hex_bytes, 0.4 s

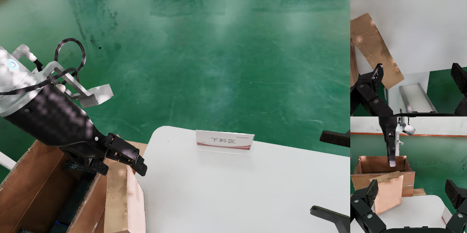R 144 259 118, -88 14 45, 44 -8 89, 97. L -147 390 188, 32 95 -5, 93 -32 -20, 97. Camera 724, -9 76 64, 99 11 0

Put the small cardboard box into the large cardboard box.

8008008008008008000007FD65E8959EA73554E000
